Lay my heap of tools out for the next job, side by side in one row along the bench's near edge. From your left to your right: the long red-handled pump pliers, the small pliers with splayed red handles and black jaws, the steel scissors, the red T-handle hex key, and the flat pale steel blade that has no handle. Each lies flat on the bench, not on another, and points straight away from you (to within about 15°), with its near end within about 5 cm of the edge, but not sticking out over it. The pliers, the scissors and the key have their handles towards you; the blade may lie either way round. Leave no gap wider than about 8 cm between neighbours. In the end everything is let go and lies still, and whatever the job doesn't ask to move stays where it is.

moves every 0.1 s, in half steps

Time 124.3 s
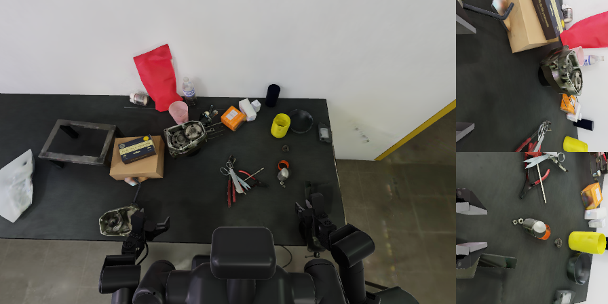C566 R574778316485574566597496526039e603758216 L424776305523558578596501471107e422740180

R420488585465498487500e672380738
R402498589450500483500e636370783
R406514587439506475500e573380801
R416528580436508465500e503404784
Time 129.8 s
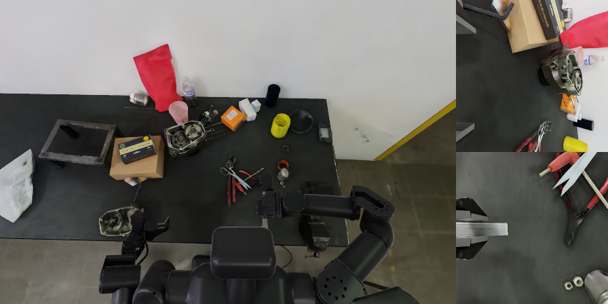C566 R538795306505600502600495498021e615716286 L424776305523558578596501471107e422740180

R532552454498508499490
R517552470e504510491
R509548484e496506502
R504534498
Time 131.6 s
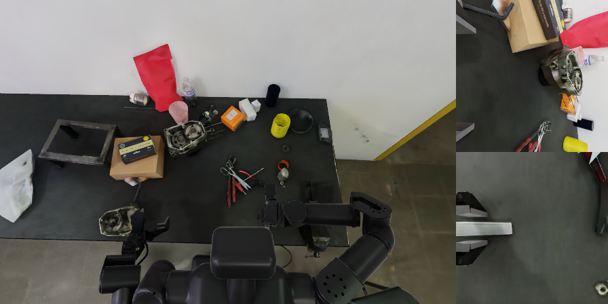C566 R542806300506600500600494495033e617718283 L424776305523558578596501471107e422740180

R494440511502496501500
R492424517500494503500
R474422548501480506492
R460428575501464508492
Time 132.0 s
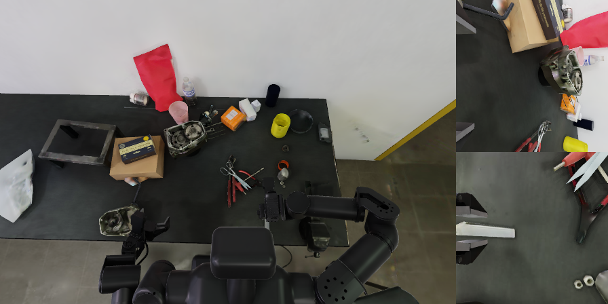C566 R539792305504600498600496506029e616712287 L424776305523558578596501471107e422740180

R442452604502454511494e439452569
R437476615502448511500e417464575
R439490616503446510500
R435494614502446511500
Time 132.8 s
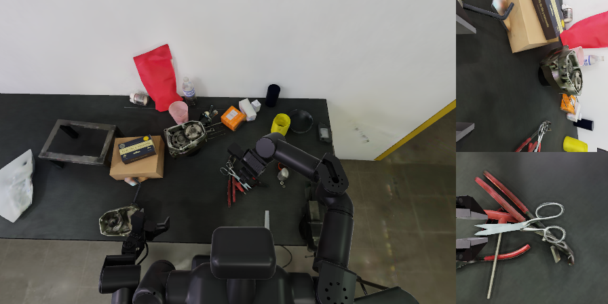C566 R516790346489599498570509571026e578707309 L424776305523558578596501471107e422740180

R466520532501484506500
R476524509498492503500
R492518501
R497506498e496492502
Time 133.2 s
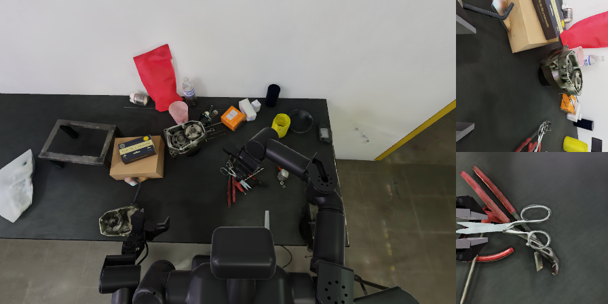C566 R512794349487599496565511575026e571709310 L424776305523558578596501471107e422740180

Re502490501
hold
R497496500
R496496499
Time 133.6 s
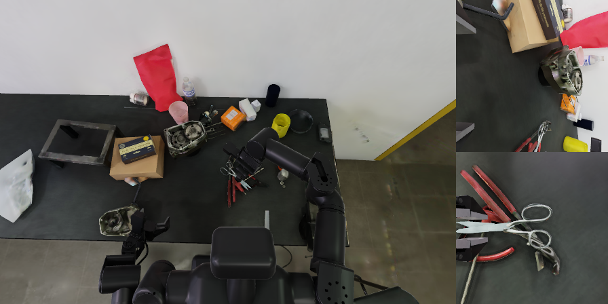C566 R512794349488599496565511575026e571708310 L424776305523558578596501471107e422740180

R498498499
hold
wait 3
R498514499
R496528499500502497500
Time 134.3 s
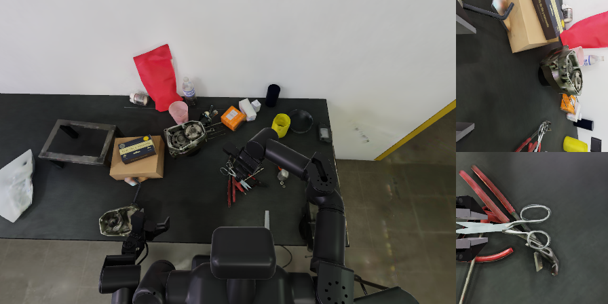C566 R512795349488599497565511575026e571709310 L424776305523558578596501471107e422740180

R495538496
R494540495
R498532496
R498524496e494498501
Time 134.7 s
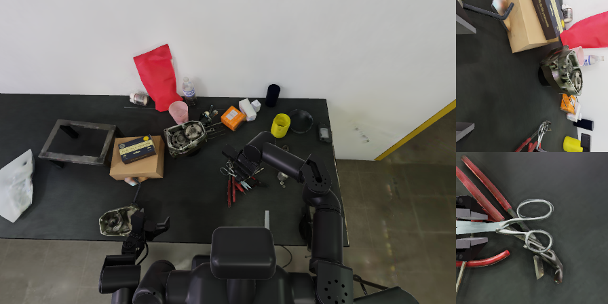C566 R511801348489599496566510575026e569712309 L424776305523558578596501471107e422740180

R497512498500500500474e496492502
R502504501501498498474
R503504502501498498485
R503504502501500498486
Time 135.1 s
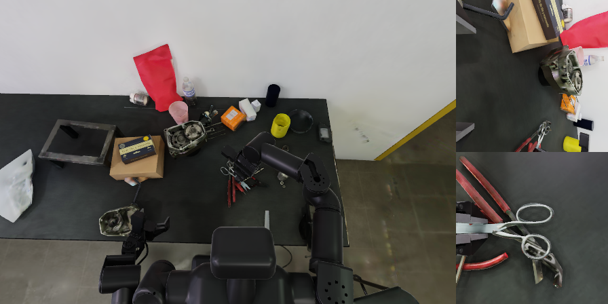C566 R510802348488599496565511575014e568711310 L424776305523558578596501471107e422740180

R503504502501500498487
R503504502501500498487
R503492502
R502480501
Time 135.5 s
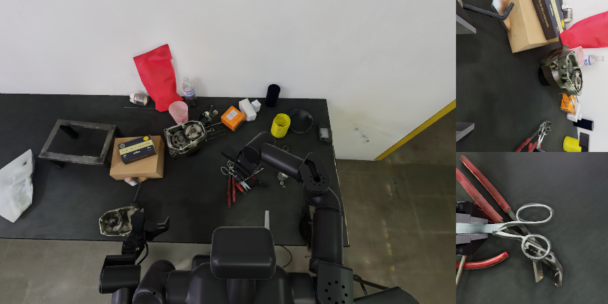C566 R511801348489599496566510575014e568710310 L424776305523558578596501471107e422740180

R500460500
R497444500
R498444503
R498450503
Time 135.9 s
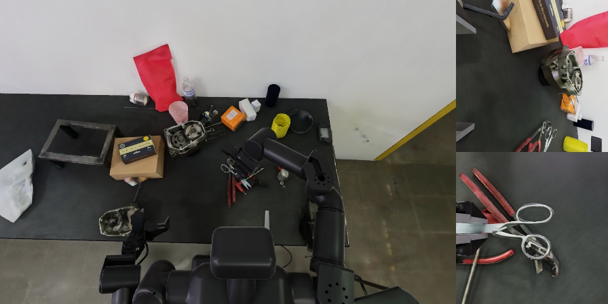C566 R511792348489599496566510575014e570706310 L424776305523558578596501471107e422740180

R499472502
R499488502e502482501
R498496499e502488501
R500496500
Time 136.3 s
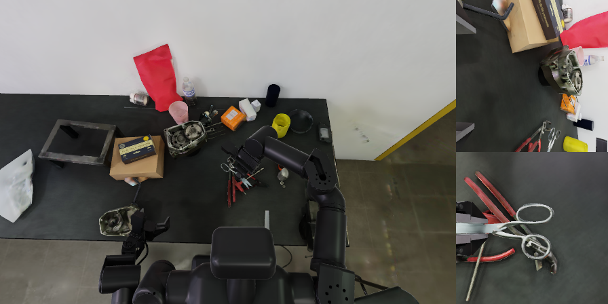C566 R511790348489599496566510575014e570703310 L424776305523558578596501471107e422740180

R498496499
R497496498
hold
hold
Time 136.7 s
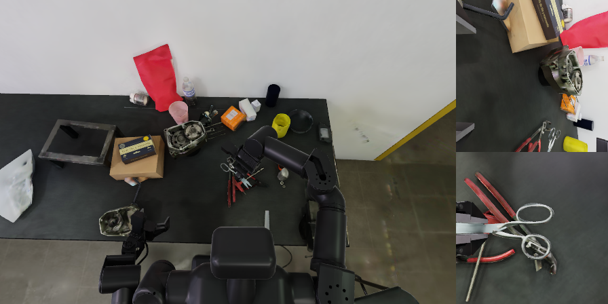C566 R511790348489599496565510575014e570703310 L424776305523558578596501471107e422740180

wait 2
R496500495503488500490
R494502488504478498490
R487500478505466496490
R483500472508456496490
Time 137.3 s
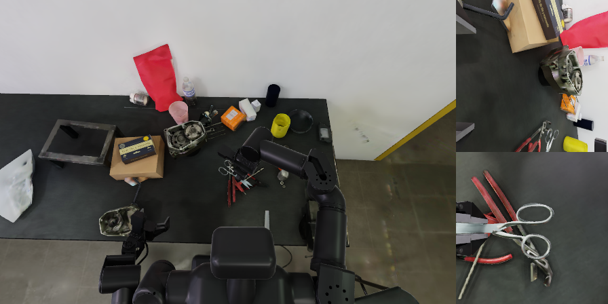C566 R510790346491600498550506586014e570701310 L424776305523558578596501471107e422740180

R479502462508444496490
R477504458509436494490e489466502
R476504455509432492490e482460501
R479502457508430489490
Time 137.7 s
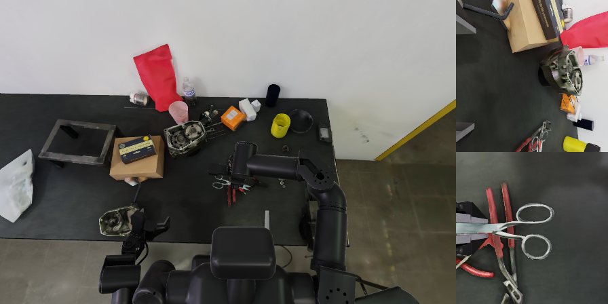C566 R505790339494600500513500599014e568696311 L424776305523558578596501471107e422740180

R479504457508430489490
R481504456507430490490
R483504455506430489490e481480498
R484504458505432486490e481486498
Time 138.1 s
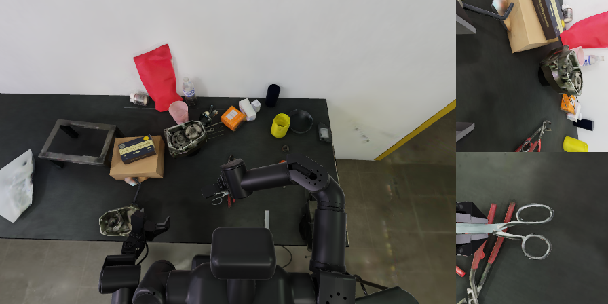C566 R500791329501600505457496590014e563688310 L424776305523558578596501471107e422740180

R479506452501432488490
R482506454501430486490
R485504459502432484490e475488497
R483504460501432486490e481504498
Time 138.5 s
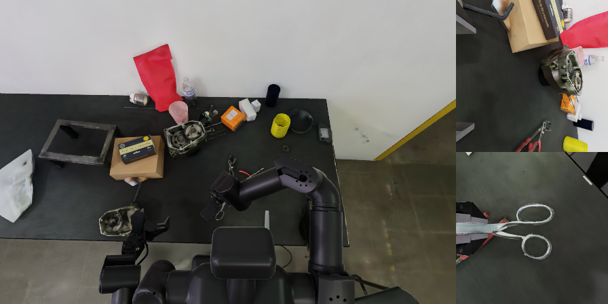C566 R496791321508599509418501557014e557685309 L424776305523558578596501471107e422740180

R479508452497432488490
R482508454496432485490
R483510460496438485490e500550507
R480518460495444486490e504568508
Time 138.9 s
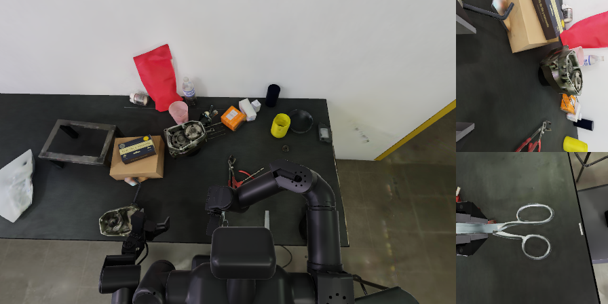C566 R492792313514598513402512512014e555691310 L424776305523558578596501471107e422740180

R482538464493454490490
R485552469494462491490
R491556478496478495490e502588497
R493556482496492499490e505576494
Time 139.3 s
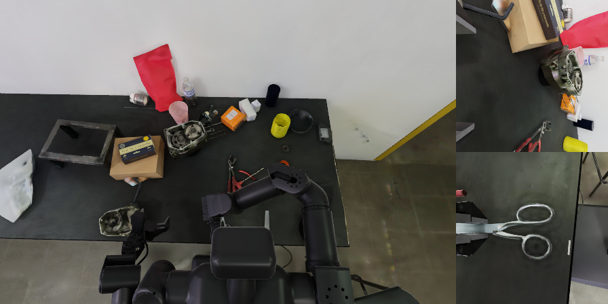C566 R490801308516598515402518489014e555706310 L424776305523558578596501471107e422740180

R498544489
R500530493
R500516497498500499514e508530496
R500506497498500499514e508524496
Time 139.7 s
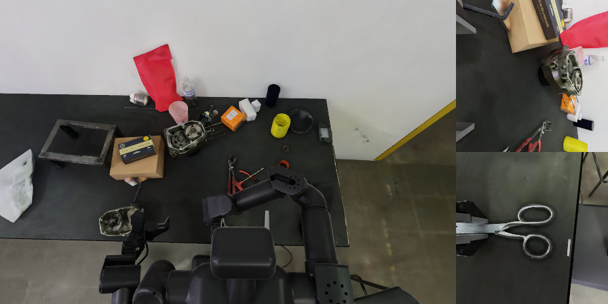C566 R490806308517598514402518489015e556712309 L424776305523558578596501471107e422740180

R498504496499502502512
hold
hold
hold
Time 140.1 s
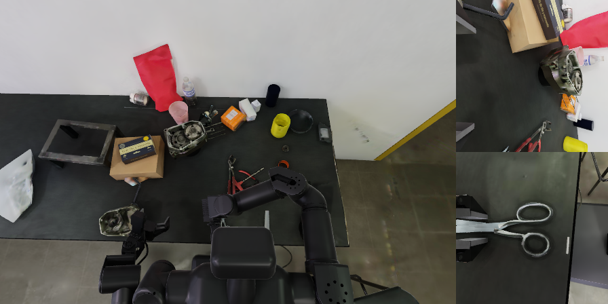C566 R489806308516598513402518490027e556713309 L424776305523558578596501471107e422740180

hold
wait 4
R501484498 L513502510494500498460
R501468498 L526504519490500497460
R503446502e529500501 L545498536488502496460
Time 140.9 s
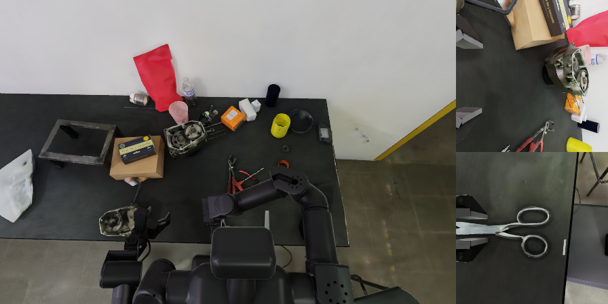C566 R490804307517598513402518489027e557712309 L426778306523562575596499472080e420743183

R508432503e539498501 L558502546484502495470e452578611
R534432498 L572496564480502493483e476614679
R561434498 L579496571476502492492
R593452502 L590490590477502491500e421528718
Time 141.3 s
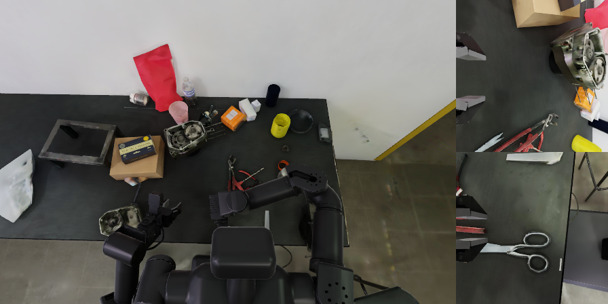C566 R500790307516598513402518490027e571708309 L441781315527572564596488473051e412760214

R607470500 L597504587462500491500e381466713
R616480499 L612510594450500490500e379438737
R616480499 L614520595439496492500e407428752
R614480500 L604534592431494499500e454430750
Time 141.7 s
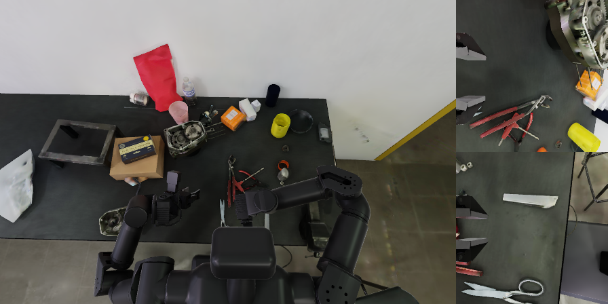C566 R523785306516598513402517489027e594703303 L462781329537580547593472476051e401757244

R614480500 L592538591436494505500e505440725
R612482501 L591526592446496505500e546450693
R609482501 L595510590460498500500e571458662
R594484500e583496425 L590504580470498497500
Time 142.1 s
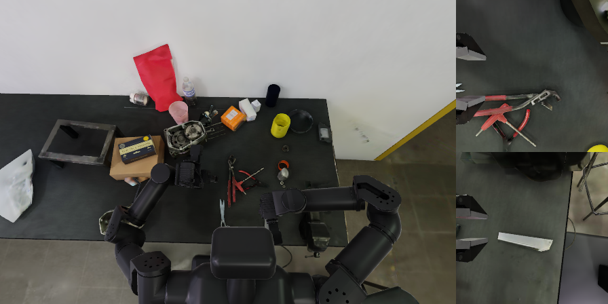C566 R545782306516598513402518489027e614698290 L480787344536592516593465491051e408748279

R582486501e568502428 L584506568471498496500
R560488500 L572510554476498495500
R547490500 L561512543482500497500e556454569
R524494501 L541518525488500499500e531460545
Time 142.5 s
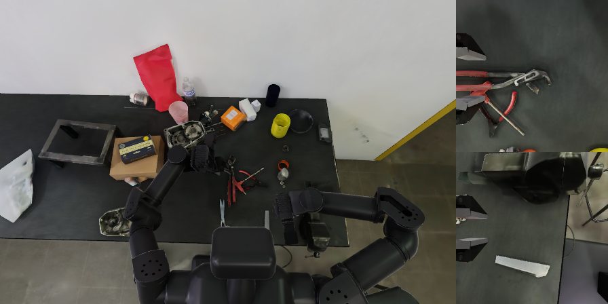C566 R557780306516598513402518490027e623698280 L494791354539592501592461498051e422743294

R507498500 L518520519
L510512507
L504504501
hold
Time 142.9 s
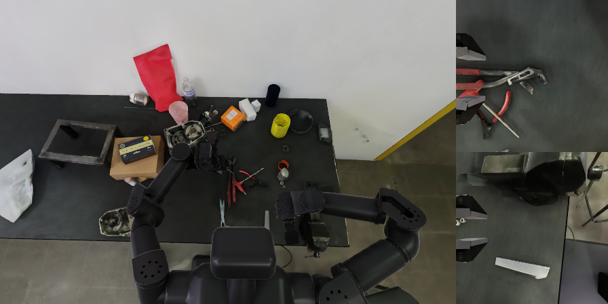C566 R557780306516598513402518490027e624698279 L496793355538592500592462498051e425741296

hold
hold
L506514499
L511528498
L518540496
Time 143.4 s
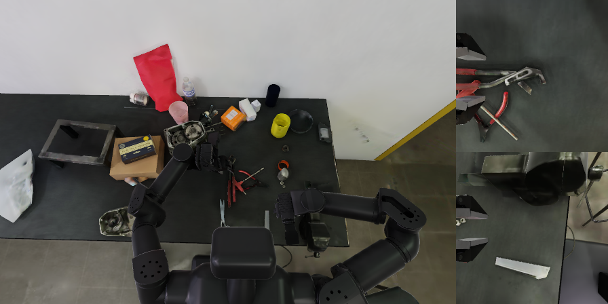C566 R557780306516598513402518490027e624698279 L497796356538592501592462498051e426741297

L521548496
L519544494
L516538495
L512528497
